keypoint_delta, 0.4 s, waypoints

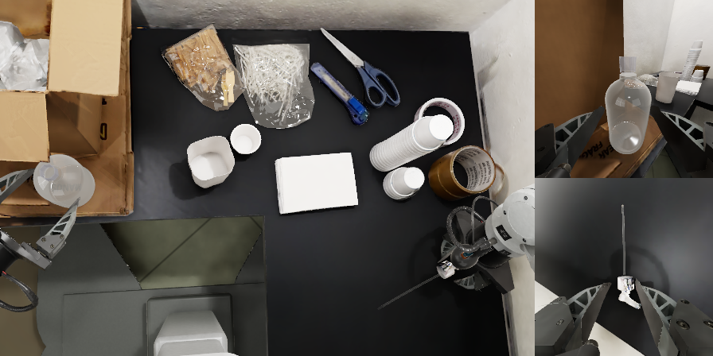R 458 893 -8, -9 94 -34, -39 28 88, 47. L -211 826 119, 56 25 79, 81 0 -58, 82. Camera 921, 14 98 16, 99 -14 0

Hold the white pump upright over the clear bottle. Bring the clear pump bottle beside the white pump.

R499505499496503509503498493 L508504509500499499500500499
